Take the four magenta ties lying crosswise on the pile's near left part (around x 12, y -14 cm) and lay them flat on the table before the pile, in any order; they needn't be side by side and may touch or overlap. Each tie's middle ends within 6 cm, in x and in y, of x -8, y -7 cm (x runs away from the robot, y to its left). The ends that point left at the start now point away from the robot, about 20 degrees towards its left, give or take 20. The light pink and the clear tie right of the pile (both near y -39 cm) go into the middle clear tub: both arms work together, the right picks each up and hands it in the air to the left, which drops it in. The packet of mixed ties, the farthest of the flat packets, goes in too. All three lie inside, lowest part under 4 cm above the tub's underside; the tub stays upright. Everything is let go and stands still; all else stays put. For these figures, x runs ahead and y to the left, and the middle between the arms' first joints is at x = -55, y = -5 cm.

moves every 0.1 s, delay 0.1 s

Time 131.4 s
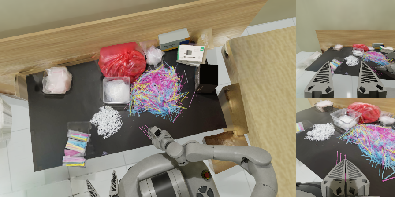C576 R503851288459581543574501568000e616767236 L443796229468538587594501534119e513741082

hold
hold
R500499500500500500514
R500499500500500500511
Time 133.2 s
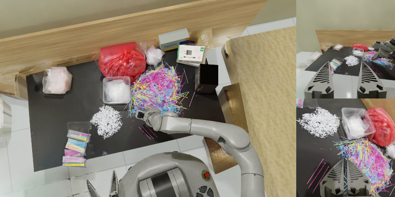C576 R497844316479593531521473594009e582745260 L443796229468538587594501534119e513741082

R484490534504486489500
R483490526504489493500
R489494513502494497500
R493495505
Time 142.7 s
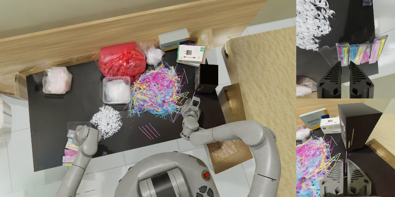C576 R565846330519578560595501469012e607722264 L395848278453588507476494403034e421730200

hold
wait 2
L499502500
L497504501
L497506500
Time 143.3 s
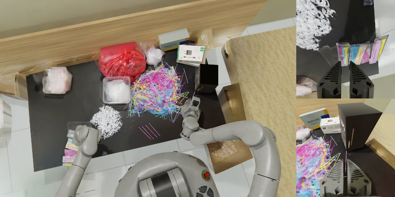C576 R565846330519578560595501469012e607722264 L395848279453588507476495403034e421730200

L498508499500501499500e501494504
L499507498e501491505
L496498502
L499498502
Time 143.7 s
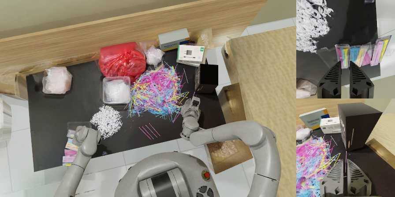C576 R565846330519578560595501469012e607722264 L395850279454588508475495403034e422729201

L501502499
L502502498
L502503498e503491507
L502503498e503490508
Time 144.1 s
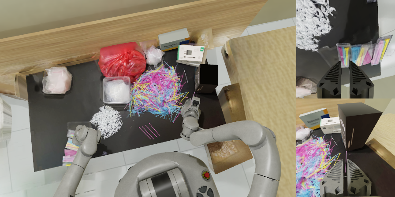C576 R565846330519578560595501469012e607722264 L395852278454588507475495403034e422728202

L500500500
L500500500500500500500
L499496503
L499497502
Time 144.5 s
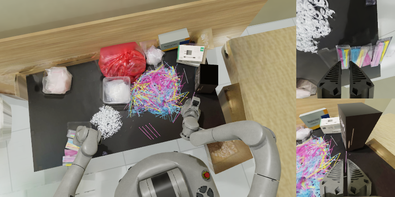C576 R565846330519578560595501469012e607722264 L396850279454589508476496403034e422728202

hold
L501501499
hold
L500501498
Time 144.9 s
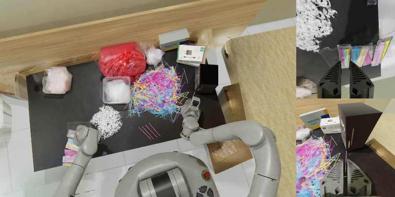C576 R565846330519578560595501469012e607722264 L396850279454589508476496403034e422728202

L499501498
L499501498e501496502
L499501498
L499498501
hold
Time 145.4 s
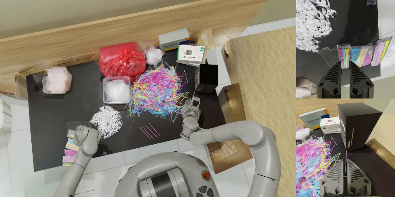C576 R565846330519578560595501469012e607722264 L396850279454588508476496403034e422727203

L500501498
L499501498
hold
hold
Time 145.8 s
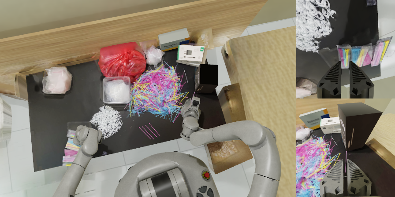C576 R565846330519578560595501469012e607722264 L396851279454588508476496403034e422727203

hold
L501501500
L502502500
L502501500
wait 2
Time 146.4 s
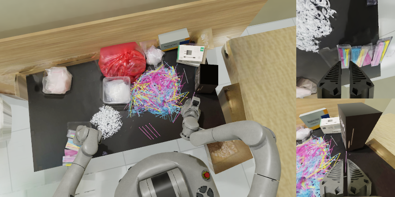C576 R565846330519578560595501469012e607722264 L396851279454588508476496403034e422727203

hold
hold
hold
L501501499
L502502499
L501502499
hold
hold
hold
L500501500
L501501500
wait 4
L501501500
L501501499
hold
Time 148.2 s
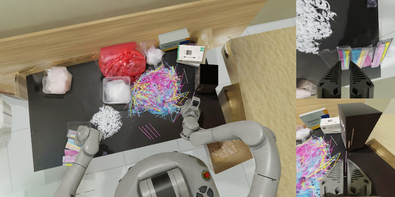C576 R565846330519578560595501469012e607722264 L397852279454589508476496403034e423727203

Le501496503
Le501496503
hold
hold
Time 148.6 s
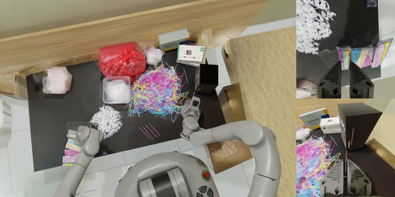C576 R565846330519578560595501469012e607722264 L397852279454588508476496403034e423727203

hold
L502500500
L502501500
L502501500
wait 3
L502501500
L502502499
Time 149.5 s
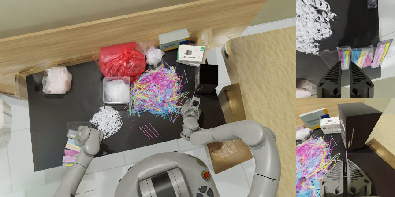C576 R565846330519578560595501469012e607722264 L398852279454588508476496403034e423727204

L501502499
L501502499e501497503
hold
hold
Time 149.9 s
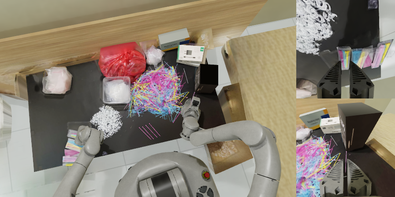C576 R565846330519578560595501469012e607722264 L398852279454588508476496403034e423726204

hold
hold
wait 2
L501501499500500500533
L501501499500500500533
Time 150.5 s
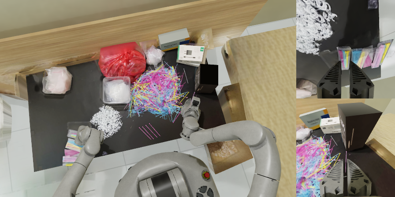C576 R565846330519578560595501469012e607722264 L398852279453588507477496403047e423726204

L502502500500501499520
L500500500500500500500
L500500500
L500499500
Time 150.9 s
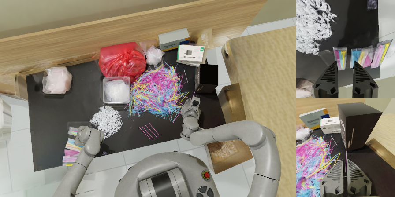C576 R565846330519578560595501469012e607722264 L398852278453588507477496403066e423726204

hold
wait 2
L500496500
L500492500
L500492508502501499500
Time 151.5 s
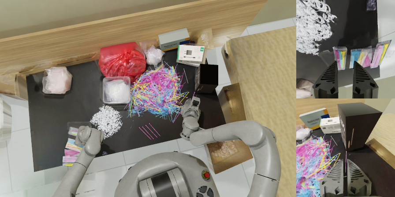C576 R565846330519578560595501469012e607722264 L399851278454588507477495403066e423725204

L500493516505502499500
L501496516505502500500e502490505
L500497512504501500500e504490507
L500492513503500500500
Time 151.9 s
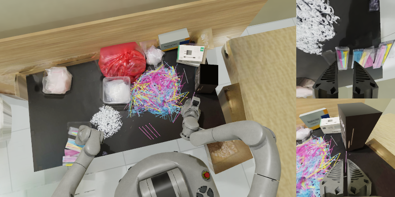C576 R565846330519578560595501469012e607722264 L399851282455589511475500403066e423724205

L499494508
L499498503
L498499502
L499499501
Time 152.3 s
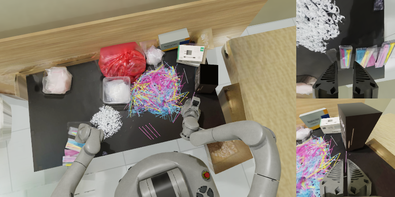C576 R565846330519578560595501469012e607722264 L399849283455588512475501403066e424722206

hold
hold
L498499501
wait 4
L498501501500501500493
L497503501500502500493
L496505500
L496506500500502501500
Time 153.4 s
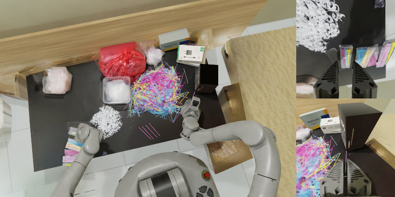C576 R565846330519578560595501469012e607722264 L398850284455588513474501404059e424722206

L497506500
L500504500e504495505
L502503500e504494506
L503497504
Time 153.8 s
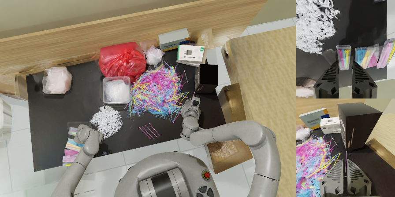C576 R565846330519578560595501469012e607722264 L397852283455588514472500404059e424722206

L504499502
L504501500
L503502500
L504502500
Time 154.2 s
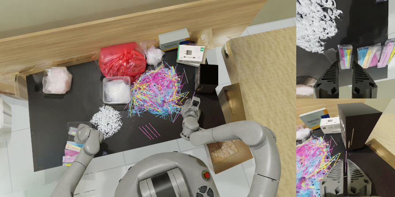C576 R565846330519578560595501469012e607722264 L398852284454588514472501404059e425721207

L504502499e503495505
L503503498e504495505
L503499503
L504500502
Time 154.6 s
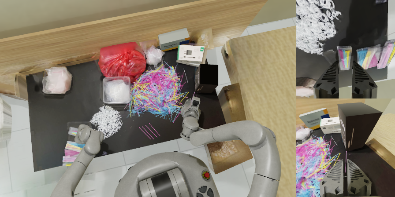C576 R565846330519578560595501469012e607722264 L398853283455588514472501404059e425720208

L504501500
L503501500
L503501500
L503501500
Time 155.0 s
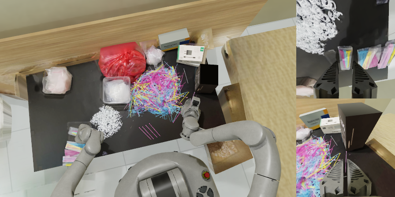C576 R565846330519578560595501469012e607722264 L398852284454588514472501404059e426720208

L502501499
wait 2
L501501499
L501501499
L502502499
L502502499
hold
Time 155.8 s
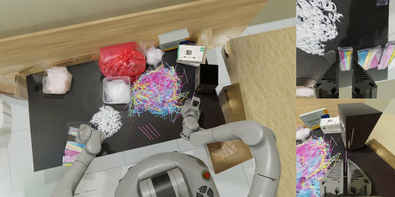C576 R565846330519578560595501469012e607722264 L399853284455588514472501404059e426720209

hold
hold
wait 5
L501501500500501500481
L501501500500501500481
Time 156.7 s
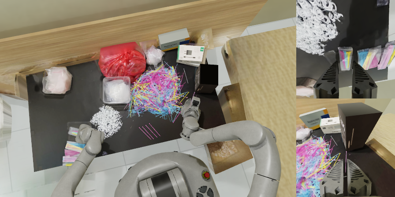C576 R565846330519578560595501469012e607722264 L399853283454588514473501404050e426720209

L501500501500501500490
L498499501
L498499501
L498499501
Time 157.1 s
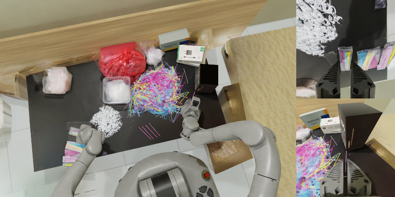C576 R565846330519578560595501469012e607722264 L400853283455588514472501404043e426720208

L498499501
L498499501
L498499501500500500507
L498499501
L498499501
L498499501
L498499501
L498499501
L498493501
L498488501
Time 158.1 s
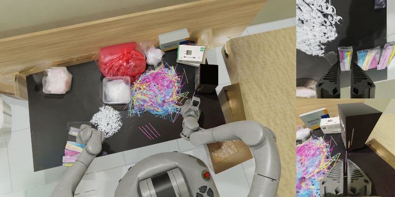C576 R565846330519578560595501469012e607722264 L400852283455588514472501404043e425719208

L498481501
L498478501
L497481502
L497486502
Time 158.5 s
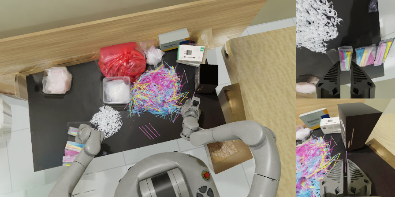C576 R565846330519578560595501469012e607722264 L400846283455588514472500404043e424716207

L497492501e500490502
L497495501e501492502
L499494506
L500496505
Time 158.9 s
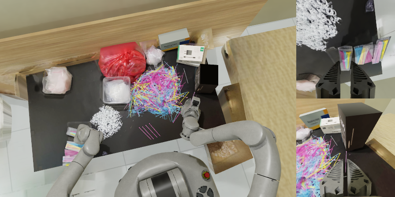C576 R565846330519578560595501469012e607722264 L399844282455588513472500404043e423714207

L500497504
L500497504
L500498503
hold
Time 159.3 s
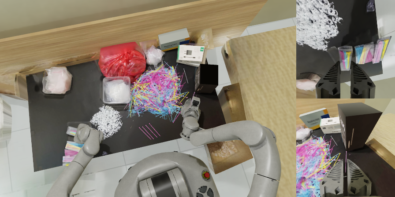C576 R565846330519578560595501469012e607722264 L400844283455588514472500404043e424713207

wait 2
L509492512502503501500
L518484523503506501500
L530476536504510502500
L536472543504513502500
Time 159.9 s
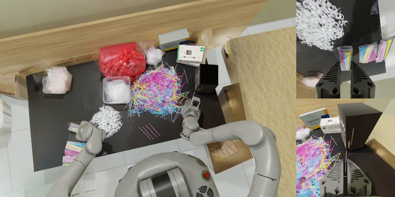C576 R565846330519578560595501469012e607722264 L406839291455587520466504406043e426711210

L541475547504514502500
L541479549505514503500
L541485549505515503500
L542489549505515503500
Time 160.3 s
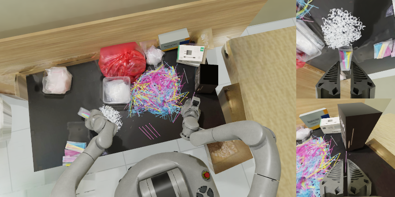C576 R565846330519578560595501469012e607722264 L422830310458584534448508415043e433709216

L543492550505515503500
L544495549504515503500
L545497548504514502500
L545497548505514502500
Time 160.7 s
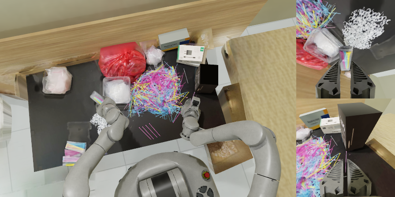C576 R565846330519578560595501469012e607722264 L438826331463579548432512427043e444711223

L542501544504514503500
L539505541503513503500
L525517523502508502500
L511528506500504501500
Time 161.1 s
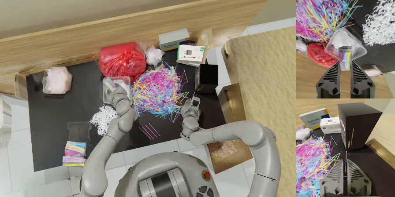C576 R565846330519578560595501469012e607722264 L452827347469575558422515440043e457715228

L502532498
L501528498
L501522497
L501518497
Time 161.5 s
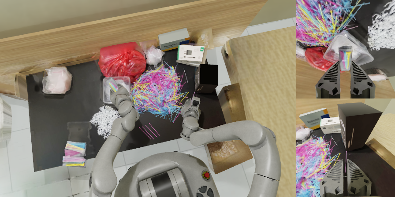C576 R565846330519578560595501469012e607722264 L452837347470575558421514440043e463722229

L500511497
L501506497
L500503498
L500502498
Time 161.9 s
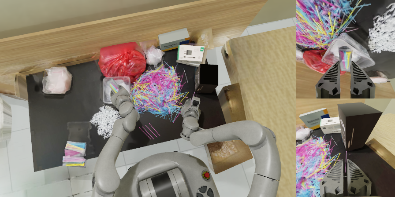C576 R565846330519578560595501469012e607722264 L453839347470576558421514440043e465724229

L500502498
L499502499
L497502499
L499501499
hold
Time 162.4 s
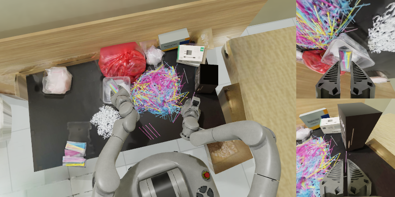C576 R565846330519578560595501469012e607722264 L452839347469575558421514440043e465724229

hold
hold
hold
R501502501 L499500500500499500515
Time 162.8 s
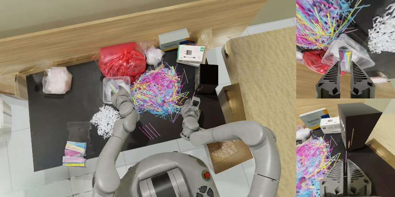C576 R565846330519578560595501469012e607722264 L453839347470576558421514441043e465724229

R502505502500501500500 L499500500500499500515
R503508503500502500500 L501500500500500500510
R502510503499503500500e491504502
R501507501e492500502
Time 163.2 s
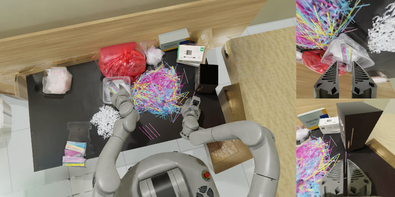C576 R566848331521578559594501466012e606723264 L453839347469576558421513440057e465724229

R500505501
R502506501500501500500
R502507499
R500505498
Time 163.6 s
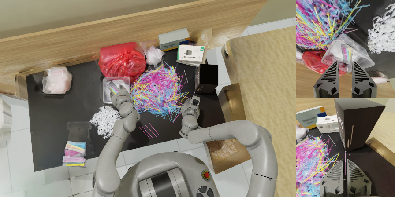C576 R566850331521578558594500465012e604724265 L453839347469576558421513440057e465724229

R499503498
R499502499
R499502498
R499502498
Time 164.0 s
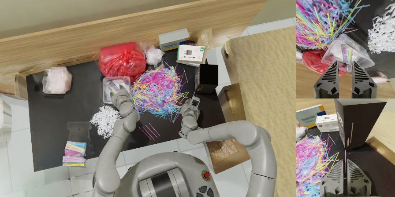C576 R566851331521578558594501465012e604724265 L453839347469576558421513440057e465724229

R499503498
R498503497
R498502498
R499502498
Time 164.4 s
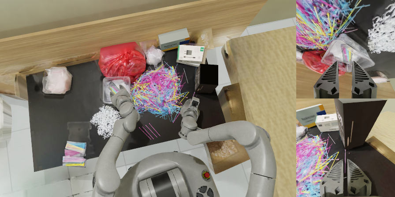C576 R566851330521578558594501465012e603725265 L453839347469576558421513440057e465724229

R499502498
R499503497
R499502498
R499502498
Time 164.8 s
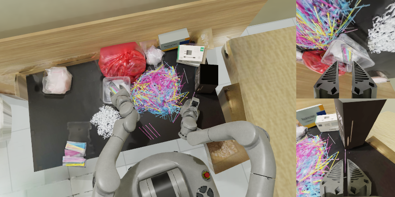C576 R566852330522578559594501465012e603725265 L453839347469576558421513440057e465724229

R499502498
R499502498
R499502498
R499502498
R499502498
R499502498
R499502498500500500487
R499502498500500500487
R499502498
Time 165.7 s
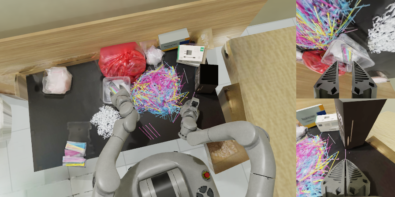C576 R566852330522578559594501465000e603725265 L453839347469576558421513440057e465724229

R499501498
R499501498
R500502498
R499495497 L500490500
R498489496 L500480500
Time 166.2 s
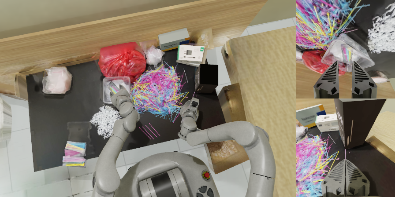C576 R565852329522578559594501465000e603725265 L452838346469576558421513440057e462721228

R495480491 L508464489
R493474486 L515453477
R493478487 L515459477
R494484491 L511471482
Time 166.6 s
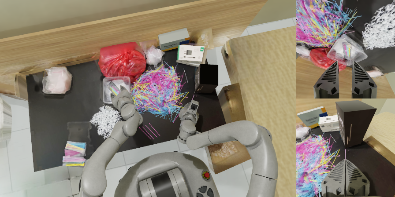C576 R563844323521579558594501465000e603721265 L457824340469575558421513440057e453712227

R497491497e495489503 L506487490
R499495501e496492502 L503495497
R499496503
R500498502 L502500499
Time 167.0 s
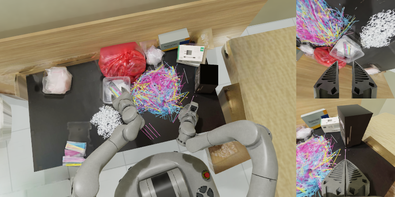C576 R562843322522578558594500465000e602718266 L458820337469575558421513440057e449708225

R501498502
R501498502
R501499501
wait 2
R485495493500495506500 L507498491498503495467
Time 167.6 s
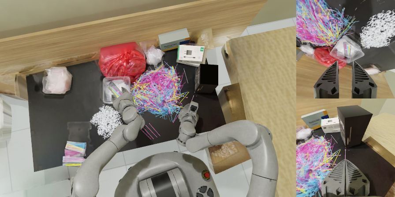C576 R562842322522578559594501465000e604717266 L458820337469575558421513440057e447707224

R471489486499491512500 L515496483495506491467
R458483479499487518500 L520493475493509486483
R450481476499485521500 L523492471492511484500
R449481473499484522500 L522491468491511483500
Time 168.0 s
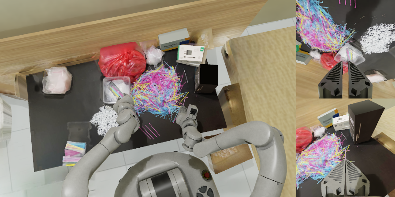C576 R546837315492580559596523482000e614714262 L467819328490584553418523448022e438702219

R450480473499484522500 L524491468491511483500
R451481473498484522500e544507471 L524490468491511483500
R450480474498483523500e542514468 L525491467491512483500
R455484474498483523500 L524491468491511483500e488506490
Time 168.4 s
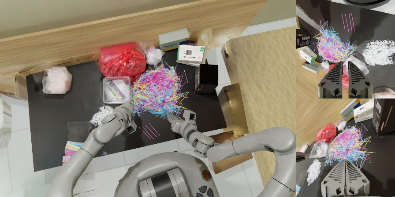C576 R523828304452571551585553505000e628715254 L479815315520589541417538458022e430699213

R458486475498483523500 L525493468491511483500e493511495
R462489476498485521500 L524505471491509485500
R465491478498486518500e504520493 L523511478492508488500
R473494483499488514500e500519497 L518512490496505493500
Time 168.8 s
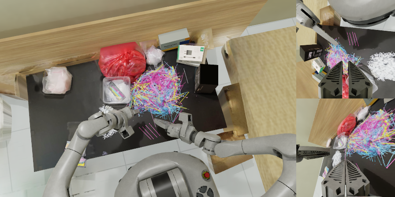C576 R505819295422551536561577522000e634720247 L488813305542586528421550463022e428702212

R484502485498492509500 L512513497499502498500
R493504491499496504500 L506509499
R498504496 L503505499
R501503499 L501503499
